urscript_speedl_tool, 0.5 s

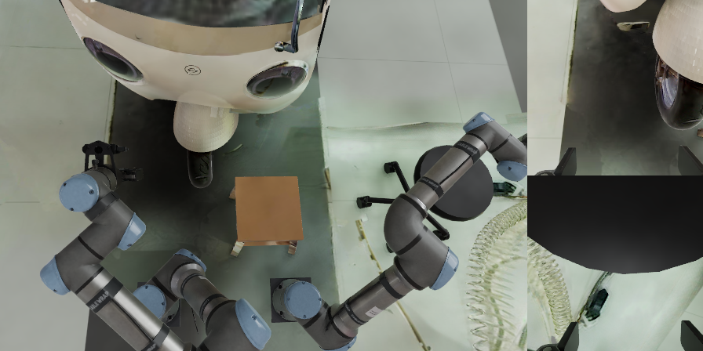R 983 1124 478, 27 96 12, -41 0 91, 87. L -318 1031 357, -2 88 48, 100 -1 5, 88. Camera 1596, 10 94 33, 99 -10 0

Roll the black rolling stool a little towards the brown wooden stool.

speedl(in_tool([0.030, 0.011, 0.103, -0.01, 0.07, -0.03]), a=5) # right
rq_move(1) # right
speedl(in_tool([0.000, 0.000, 0.000, 0.00, 0.00, 0.00]), a=5) # left
rq_move(0) # left
